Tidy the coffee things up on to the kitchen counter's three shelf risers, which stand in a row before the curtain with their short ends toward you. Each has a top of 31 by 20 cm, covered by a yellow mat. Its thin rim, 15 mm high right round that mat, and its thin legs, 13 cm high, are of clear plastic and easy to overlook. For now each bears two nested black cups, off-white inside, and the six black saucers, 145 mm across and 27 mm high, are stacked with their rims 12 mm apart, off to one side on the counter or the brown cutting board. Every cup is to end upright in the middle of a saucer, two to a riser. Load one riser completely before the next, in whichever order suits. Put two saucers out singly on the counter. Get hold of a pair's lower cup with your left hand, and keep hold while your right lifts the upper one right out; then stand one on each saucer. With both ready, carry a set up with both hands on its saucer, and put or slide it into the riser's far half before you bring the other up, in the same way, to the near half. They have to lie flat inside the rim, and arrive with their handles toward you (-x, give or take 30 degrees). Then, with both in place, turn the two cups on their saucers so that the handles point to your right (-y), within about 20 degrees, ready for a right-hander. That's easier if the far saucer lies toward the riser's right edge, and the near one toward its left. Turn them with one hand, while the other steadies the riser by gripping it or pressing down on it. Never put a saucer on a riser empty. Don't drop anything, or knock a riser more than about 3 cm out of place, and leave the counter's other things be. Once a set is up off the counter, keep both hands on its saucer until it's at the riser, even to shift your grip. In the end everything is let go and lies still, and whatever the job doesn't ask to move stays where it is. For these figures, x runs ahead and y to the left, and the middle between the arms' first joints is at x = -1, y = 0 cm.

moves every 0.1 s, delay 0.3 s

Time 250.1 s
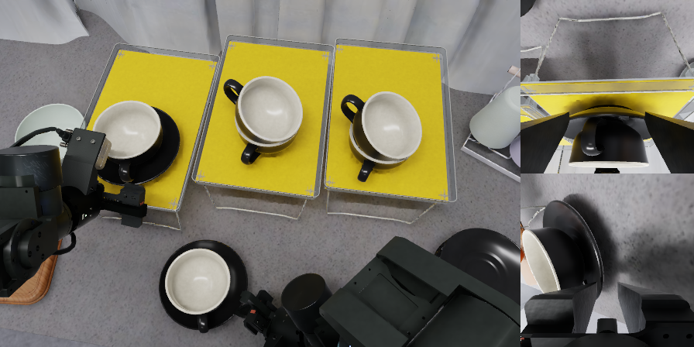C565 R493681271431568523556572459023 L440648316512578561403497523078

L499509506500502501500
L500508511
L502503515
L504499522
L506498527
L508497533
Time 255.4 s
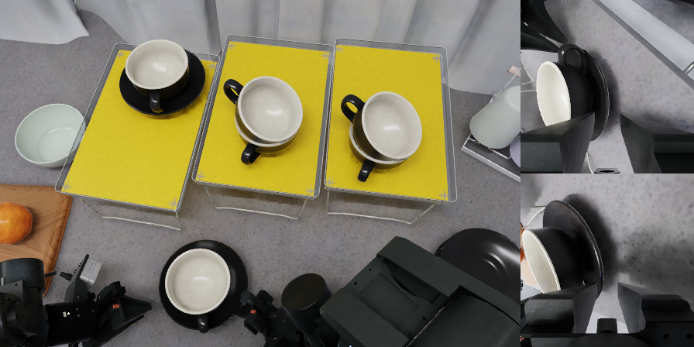C565 R493681271431568523556572459024 L451680270568571519437569465026

L503501491495500499500
L503501489495500499500
L503501487495500499500
L502502487495500499500
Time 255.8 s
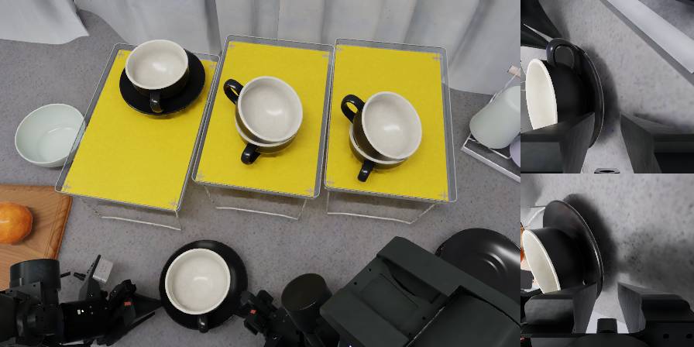C565 R493681271431568523556572459024 L454684272569570520439571465026

L501501492496500499500
L500500496
L501500497
hold
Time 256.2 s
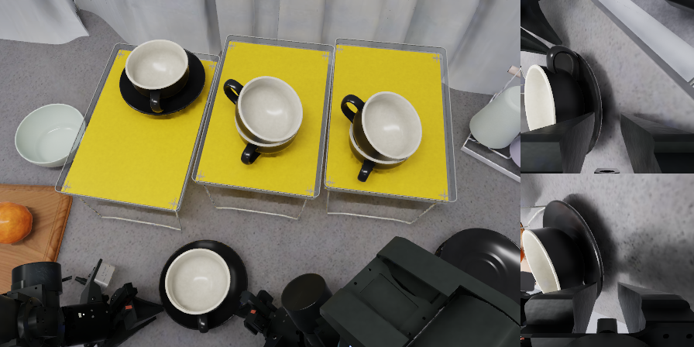C565 R493681271431568523556572459024 L454684270569570518439570463026

hold
hold
hold
R496502503 L503502502
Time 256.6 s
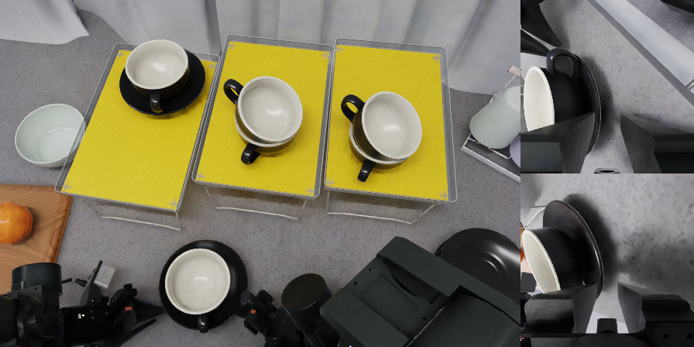C565 R493681271431568523556572459024 L454684269570570517439570462026

R493504505 L507504505
R491507507 L510507508501500500500
R490508506 L510508510
R491508506 L509507510
R492507506 L507506509
R496505503500501499477 L503504505500498501475
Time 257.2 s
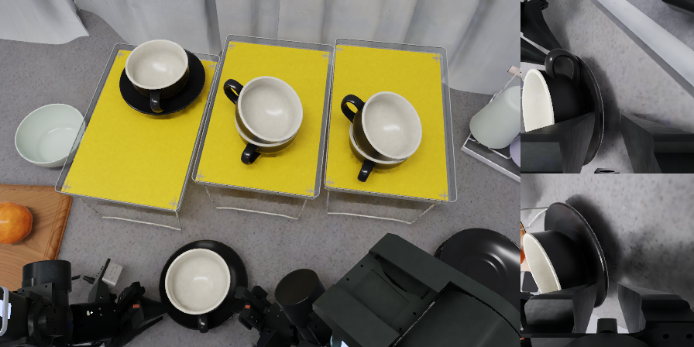C565 R491682273430568524556572459024 L457686271570569516439570463026

R499503501500501499477 L500503503500498501475
R501502500500501499489 L499502501500499501488
R501502499500501499493 L498504500499499502493
R500502499500501499493 L498504500499499502493
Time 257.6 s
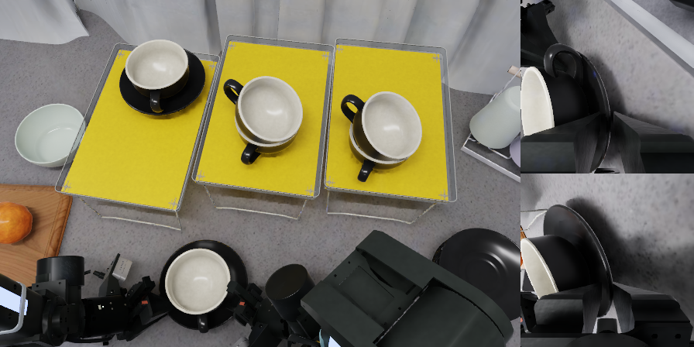C565 R488684275430568524556572459009 L460687273571568518440572464009

R500502499500501499493 L498503500499499502493
R501502499 L498503500
R501502499 L498503500
R500502500 L498503500
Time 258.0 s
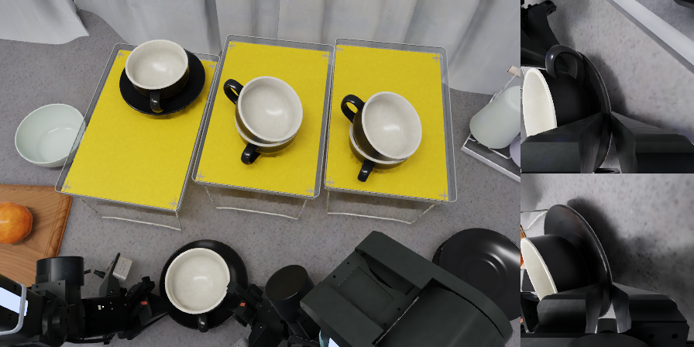C565 R488684275431568524556572459009 L460687273571568518440572465009

L498503500
R501496500502500504493 L498498500501499498493
R500489499505500508493 L498492499504499494493
R501483498508499512493 L499484498507499488493
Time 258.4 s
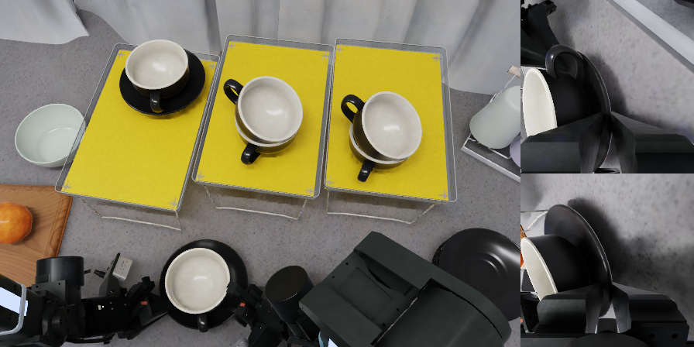C565 R488684275431568525556572460009 L460687273571568518440572465009

R501478499510499515494 L500479500511500485493
R503463500511499512495 L503463502512501488494
R506449500510499508500 L505448504512502491495
R504437502508499505496 L504438505509501495496
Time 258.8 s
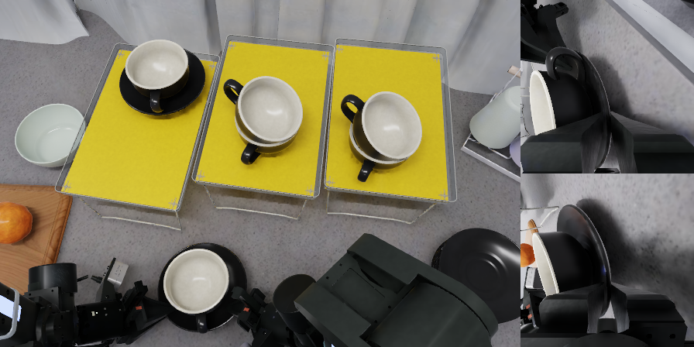C565 R488681273425560528548579462006 L460685271576562521447577464007

R503435502505498503496 L503435504506501496496
R496437509503498502496 L496437511504500498496
R490441515503497502496 L490439517503500498496
R480450527503497501496 L480449528503500499496
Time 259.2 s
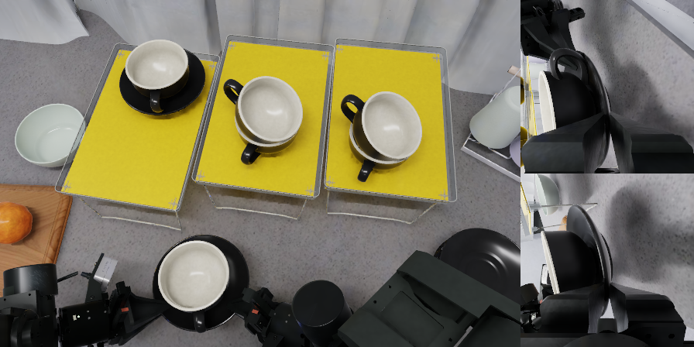C565 R490664273421551533541585467005 L462668271581553525454584471005

R473457534503497501496 L473457536503501499496
R469471540502497501496 L467469543503501498496
R466480543503497501496 L464478545504501498496
R464490544503496501496 L463488547504501498496
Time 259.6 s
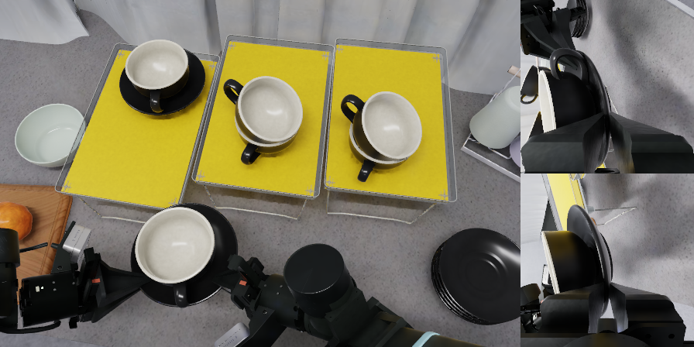C565 R485645280421551533541585467005 L458649279581553525454584471005

R464494545504496501496 L463492548505501498496
R465500545504496501496 L464498548505500498496
R466505544504496501496 L465502547505500498496
R471508538504496501496 L470506541505500498496
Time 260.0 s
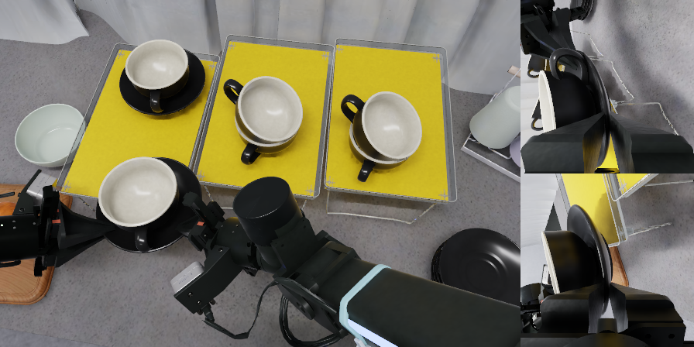C565 R472640297421551533541585466005 L444644296581553524454583470005

R476509532504497501496 L475507535505500498496
R483507524504496501496 L482505526505500498496
R488505519504497501496 L486502521506500498496
R493499511505497501496 L492496514506500498496
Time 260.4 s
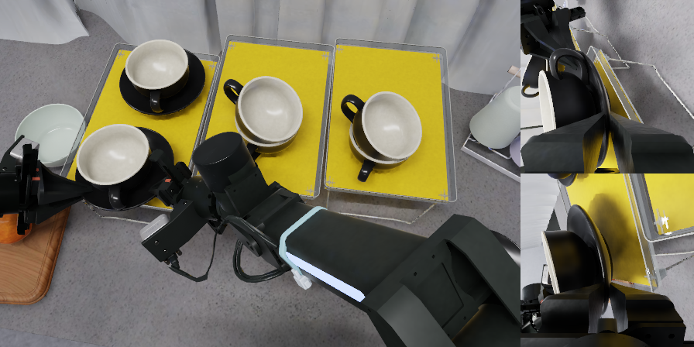C565 R460645313421552533541584465005 L432649311581554523454583469005

R497495505505497502496 L496493508506500498496
R500494503504497501496 L498492505505500498496
R499494503504497501496 L498492505505500498496
R499494502504497501496 L498492505505500498496
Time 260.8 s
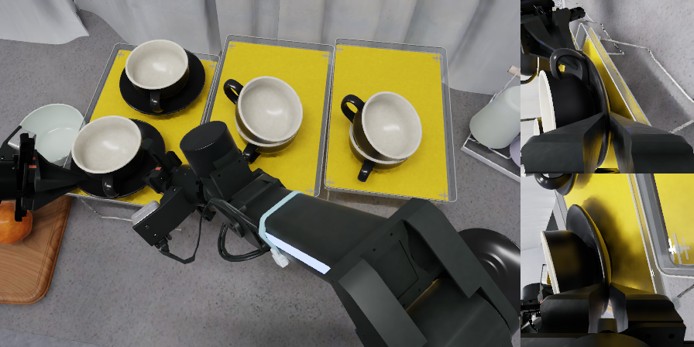C565 R456649318421552533541585466005 L428653317581554523453583470005

R499494502504497501496 L498492505505500498496
R499494501504497501496 L498492505505500498496
R499495501503497501496 L499493504504499498496
R499496500501498501496 L500494503503499498496
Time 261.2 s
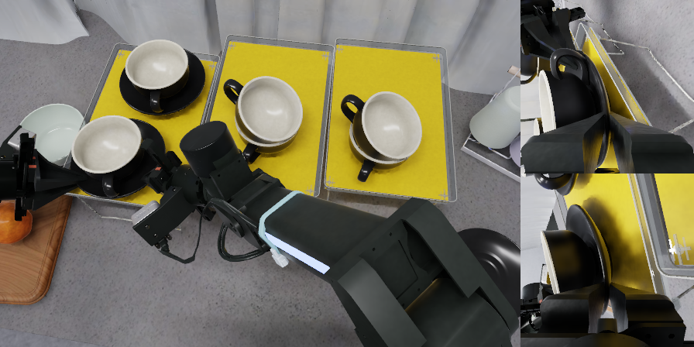C565 R456649318421552533541585466005 L428653317581554523453583470005

R499497499 L499496502
R499498498 L499496502
R499499498 L499497502
R499499498 L499497502
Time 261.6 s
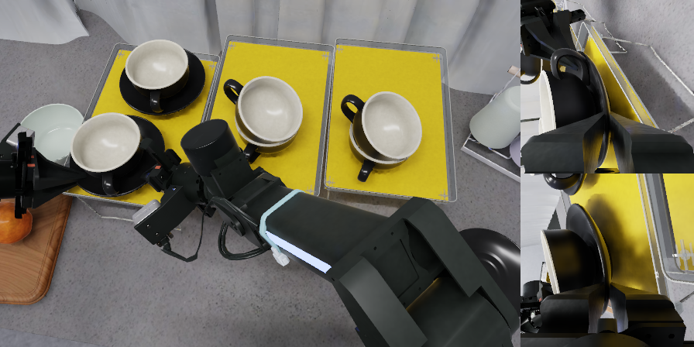C565 R456648319420551533542586470005 L428652318582552524454584473005

R496502502 L497500505
R494505505 L494504508
R494508506498499499496 L494506509499500501496
R496510504496500497496 L496509506497500502496
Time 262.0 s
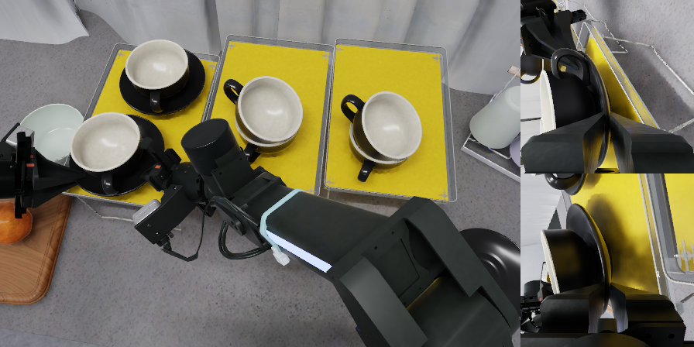C565 R456648319420550533541586470005 L428651318582552525454585473005

R498508500497500497514 L497507503498500503514
R500509498497500497505 L499508501498501503506
R501509499497501496506 L500509499497501504506
R502507504498504494500 L505509494493501504500
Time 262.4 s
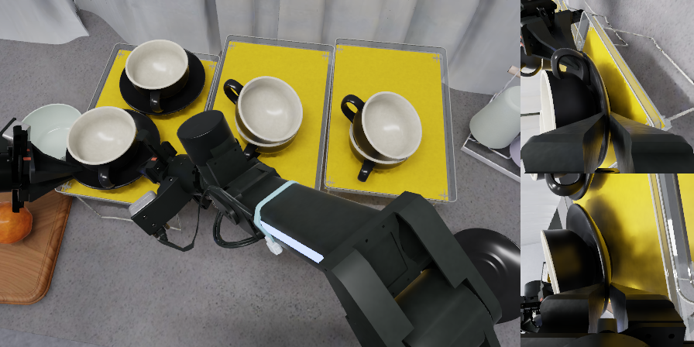C565 R454648322419550532541586470006 L426652321581552526455585473006

R503507504498504494500 L506510493492501504500
R504507504498505494500 L506508493492502505500
R508504502499505495500 L501502490493502504500
R511501500500505496500 L496498486494502503500
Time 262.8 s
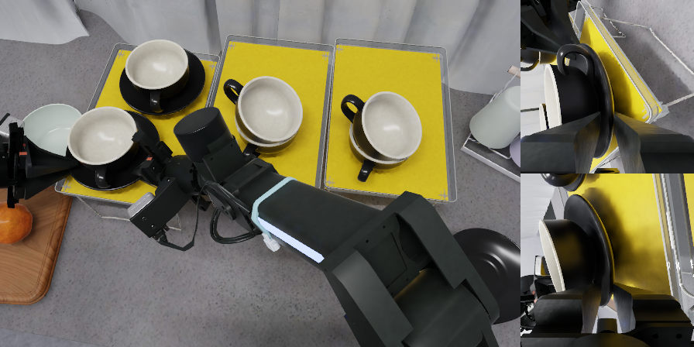C565 R453648321419553527544584469013 L424652323579554528452584474013

R513497499500505497500 L491489485497503504500
R514495499501505497500 L489481486499504505500
R518492497502505495500 L496477499507507511500
R523490496504504493500 L503479510513510516500
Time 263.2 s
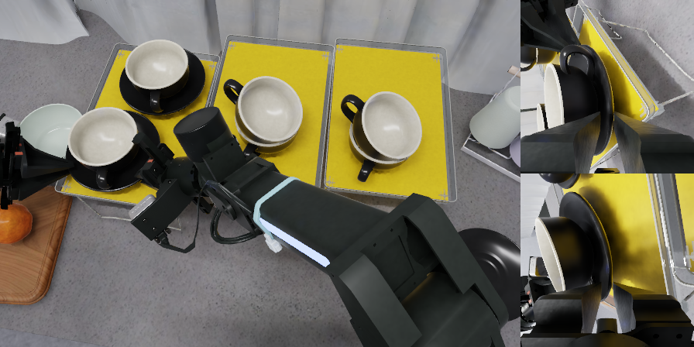C565 R455648319420555526546582467013 L421650321578556527451583473014

R526498496506505490493 L510483524517511520506
R527509495508505488493 L514487533518511521506
R520520499506505489491 L518492539517510521507
R511523504504505492500 L520496541517509521500
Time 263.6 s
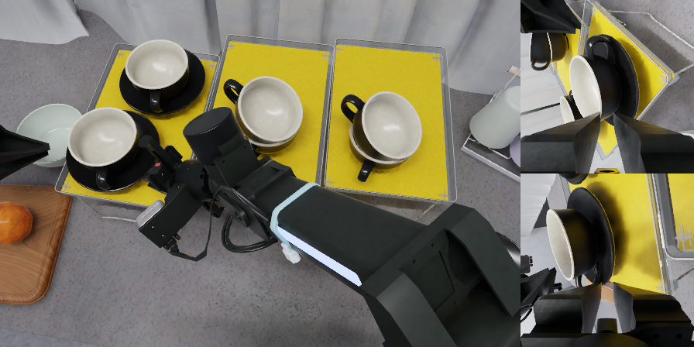C565 R461642315422556528549582471009 L419636327573559535439579494016

R505520507503505495500 L523500543517508521500
R503521506502505496500 L524504544517507521500
R503519506501505496500 L524508545517507521500
R504518506501505496500 L524510546517506520500
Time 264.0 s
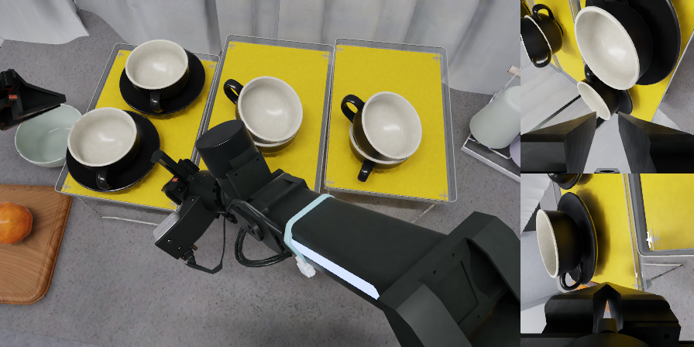C565 R465646313426560531554580474000 L425627342566562543426564521022

R505518505501505496500 L524514546518506520500
R505519505501505497500 L523516546519506521500
R505515505501505497500 L520522539517504520500
R506512505500505496500 L516527532514503518500
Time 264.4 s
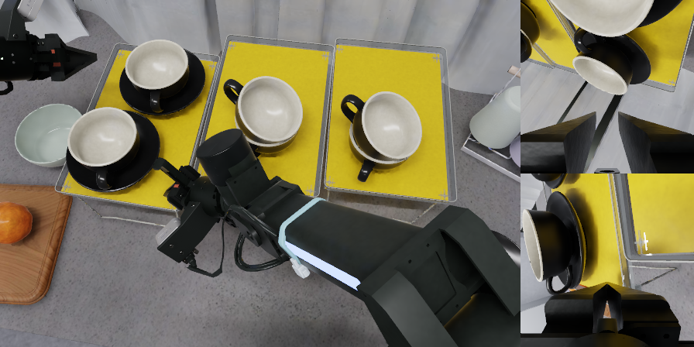C565 R465651313427560531555580475000 L435623359558561554419539544022

R507512503499505495500 L510532522508500512500
R507512503498505495500 L506537515502498508500
R507512503499505495500 L502530508498497505500
R507512503499505495500 L501523504497497504500
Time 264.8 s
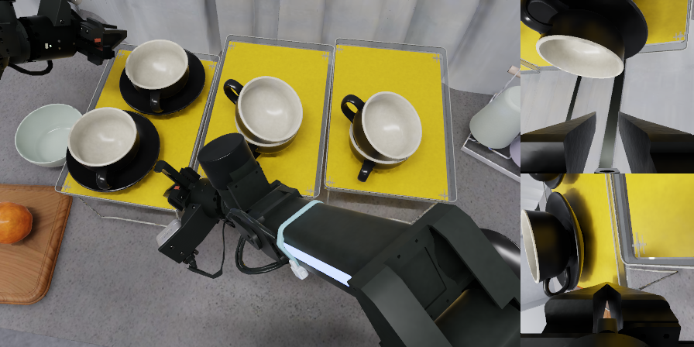C565 R464652314426558532554581477000 L442624373553556563419511558022

R507511503499504496500 L501518502496497504500
R506508503499503497500 L501517502497497504500
R504506501499502498500 L501518501496497504500
R504506501499502498500 L501519501496497503500
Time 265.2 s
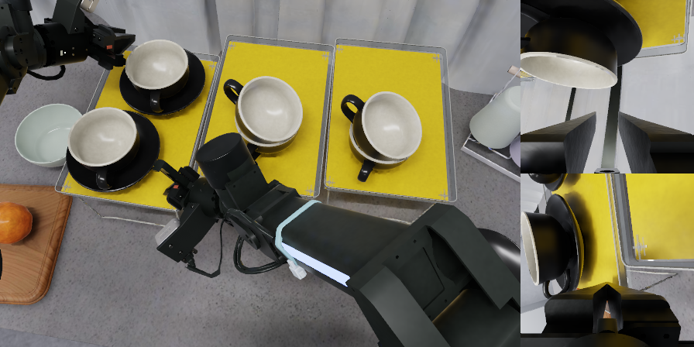C565 R464652314427559534554581477000 L443628375552555565419507559022

R504506501499502498500 L501514500496497502500
R504505501499502498500 L500509500497498502500
R504505500 L499505500
R504505500 L500502500
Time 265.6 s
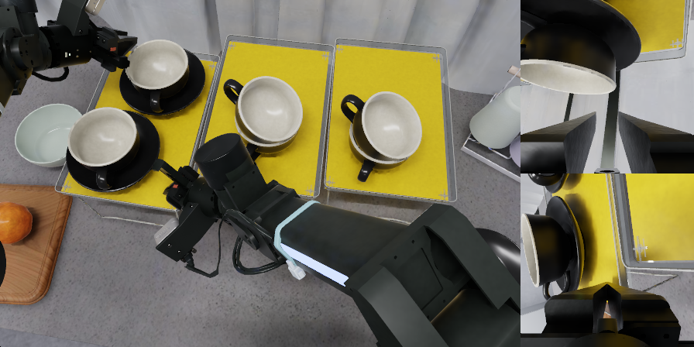C565 R464652315427559535554581476000 L444631375550557565419506558022

R504505500
R504505500
R504505500
R504505500
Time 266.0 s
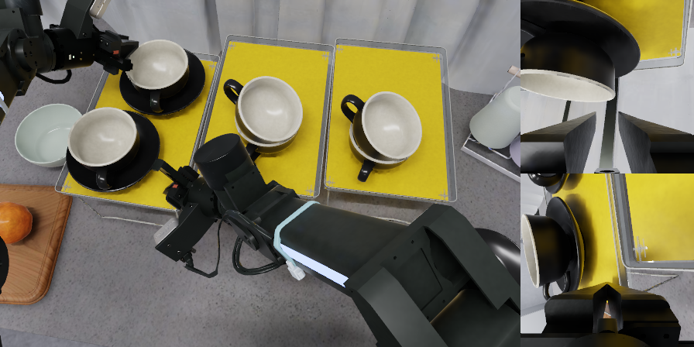C565 R464652315427559535554581476000 L443633375548560564418506556022

R504505500 L501507502
R504505500 L502514504
R504505500 L503517506
R504505500 L503516506
R504505500 L502508504502500500478
R504505500 L501501502502500500478
R504505500 L500497501501500499490
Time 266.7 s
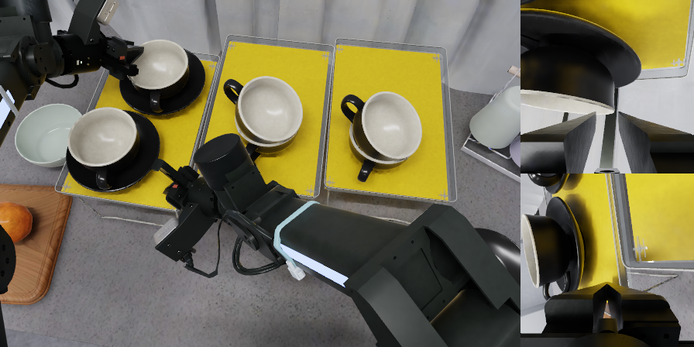C565 R464652315427559535554581476000 L444638376548560563418507557022

R504505500 L501497500501500499494
R504505500 L501497500501500500494
R504505500 L501497500501501500494
R504505500 L502495500497495503494
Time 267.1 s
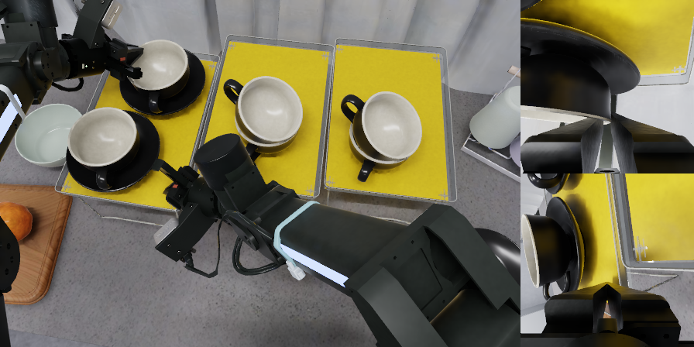C565 R464652315427559535554581476000 L444640377548560564417506556007

R504505500 L502492500494490506494
R504505500 L497494496495479505494
R504505500 L492494492498470501494
R504505500 L490493492501464499494
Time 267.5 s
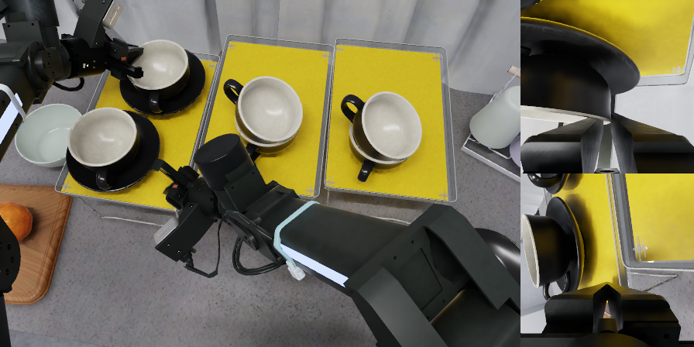C565 R464652315427559535554581476000 L444640377545562565415505553007

R504505500 L488493492502461498494
R504505500 L488493491503459499495
R504505500 L488494490503459499495
R504505500 L489494489503458499494
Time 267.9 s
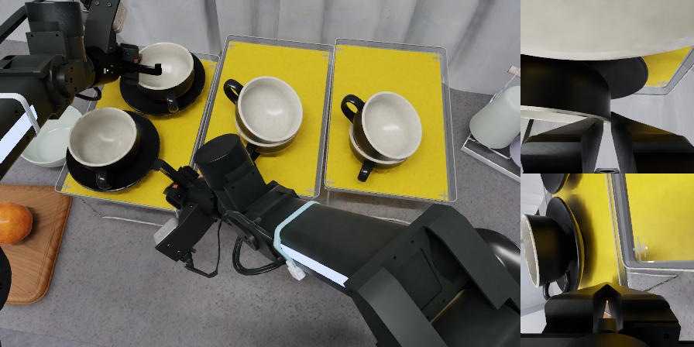C565 R464652315427559535554581476000 L444639372519567572402504522007

R504505500 L490494487503458499495
R504505500 L492494485502458499495
R504505500 L494494485502458499495
R504505500 L498495485506459500495
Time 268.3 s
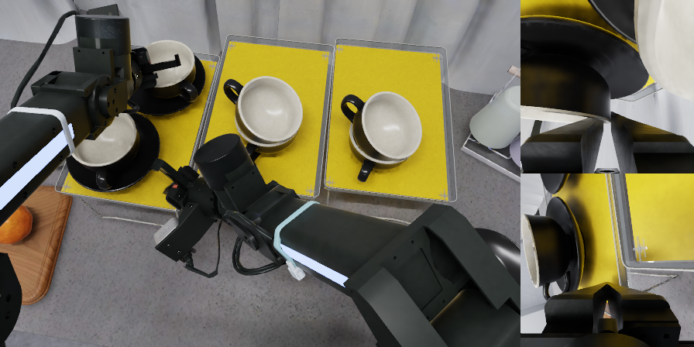C565 R464652315427559535554581476000 L442639365483567573403503475007

R504505500 L500496483509461502495
R504505500 L499496485509468504495
R504505500 L498497488508474504495
R504505500 L497497493505484503495
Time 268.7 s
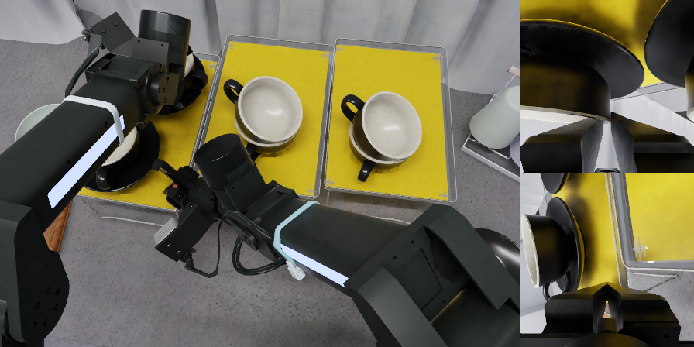C565 R464652315427559535554581476000 L444639358452566558425503434007

R504505500 L495497495503492503495
R504505500 L495496498502496502495
R504505500 L495496499502498503495
R504505500 L496495500502498503495
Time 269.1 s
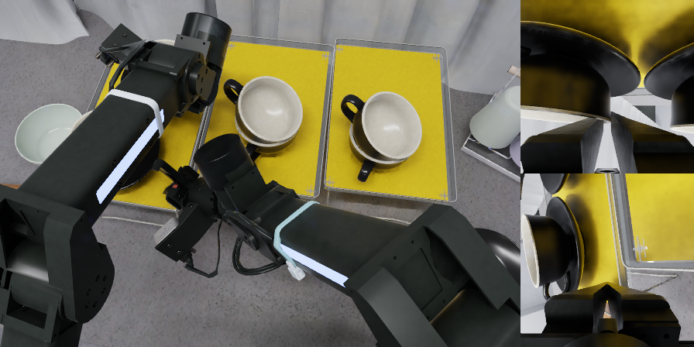C565 R464652315427559535554581476000 L446640354437562547444506417007

R504505500 L496495500502498502495
R504505500 L497495500502498502495
R504505500 L498496501
R504505500 L498496501
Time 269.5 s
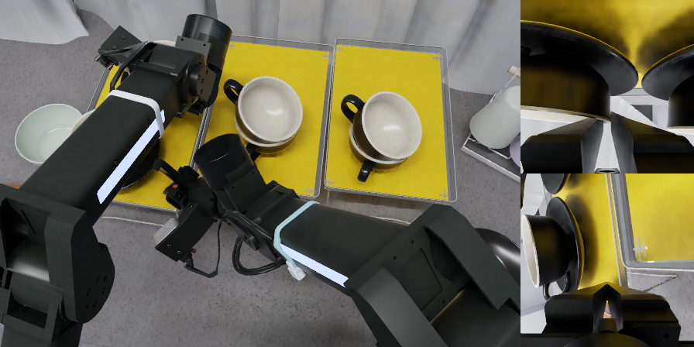C565 R464652315427559535554581476000 L446640354436561546446506416007

R504505500 L498496501
R504505500 L499497501
R504505500 L500498501
R504505500 L500498501
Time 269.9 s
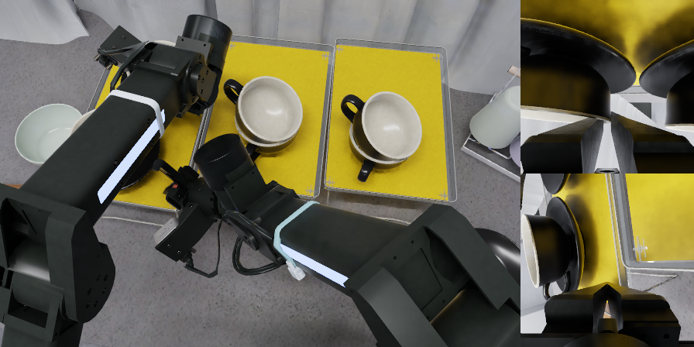C565 R464652315427559535554581476000 L445639354434560546446505416007

R504505500
R504505500
R504505500
R504505500
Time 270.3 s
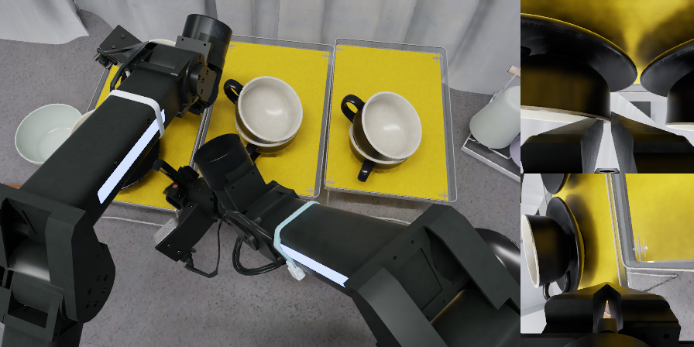C565 R464652315427559535554581476000 L445639354434559546447506416007

R504505500 L500500500500500500518
R504505500 L500500500500500500518
R504505500 L500502499499501500513
R504505500 L502506497496502499500
R504505500 L502505498497502498500
R504505500 L502504499497502499500
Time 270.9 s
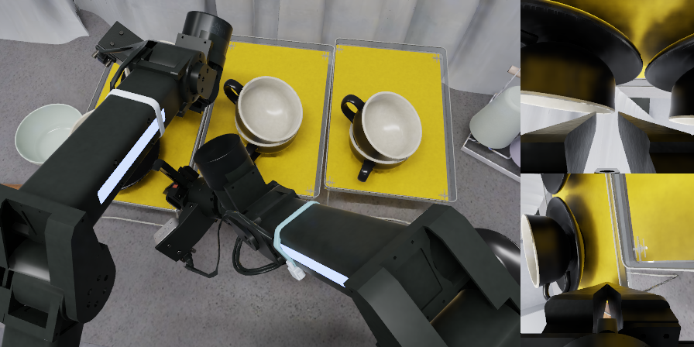C565 R464652315427559535554581476000 L445637355433557547448509415022

R504505500 L501504499
R504505500 L500502499
R504505500
R504505500 L503491497
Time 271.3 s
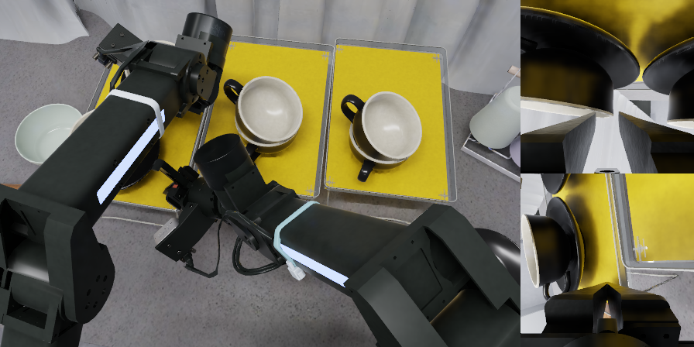C565 R464652315427559535554581476000 L445638354434559547447508416023

R504505500 L505481495
R504505500 L502473488497507497500
R504505500 L498470483493514494500
R504505500 L487472478489521491500
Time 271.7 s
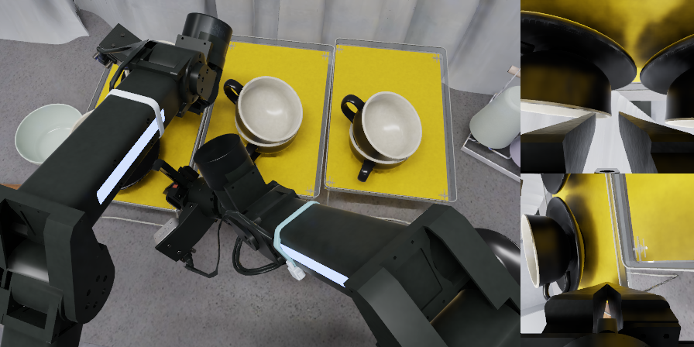C565 R464652315427559535554581476000 L445637353434559546446506416023

R504505500 L477478473486526490500
R504505500 L471488469484529490500
R504505500 L472492468485530489500
R504505500 L474499468485531489500
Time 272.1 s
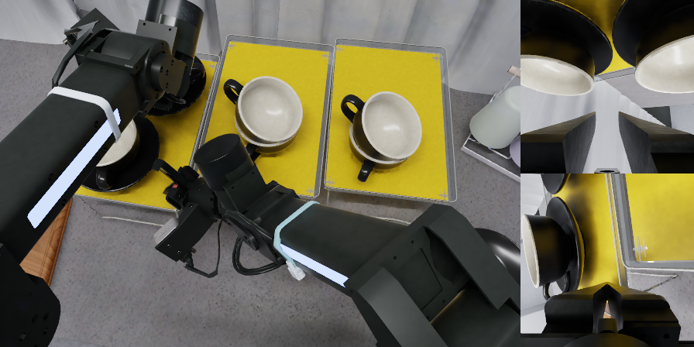C565 R464652315427559535554581476000 L442627346449570550432502427023

R504505500 L475504468484531489500
R504505500 L480512474485529490500
R504505500 L486517478486527491500
R504505500 L496522489492519494500
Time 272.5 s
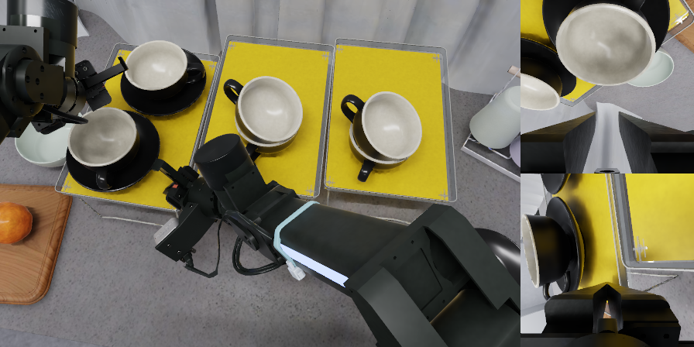C565 R464652315427559535554581476000 L429624334477585547412502453023

R504505500 L501525498496511497500
R504505500 L503517503499505499500
R504505500 L503506504
R504505500 L502500504
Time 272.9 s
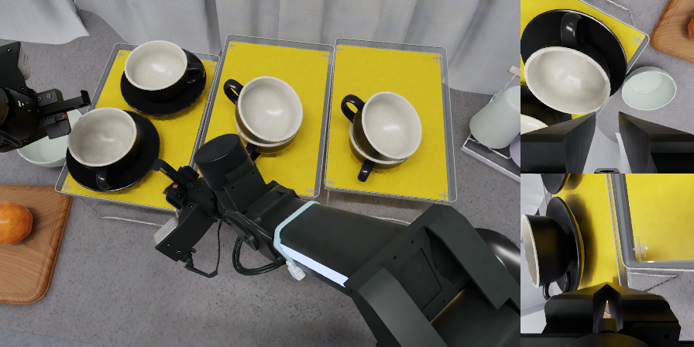C565 R464652315427559535554581476000 L422630327497593536403506477023

R504505500 L502500503
R504505500 L502500503
R504505500 L502500503
R504505500 L501501503
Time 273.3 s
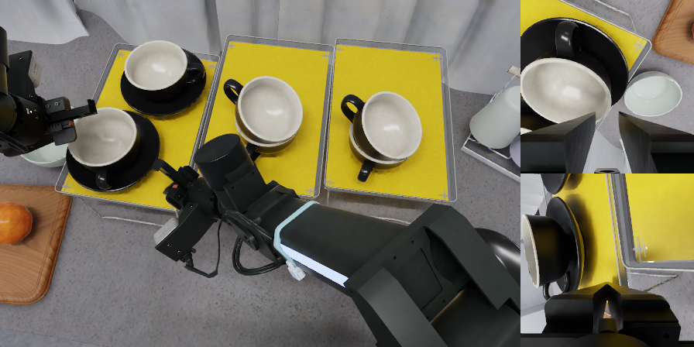C565 R464652315427559535554581476000 L423633328498594535402506480023

R504505500 L501501502
R504505500
R504505500
R504505500
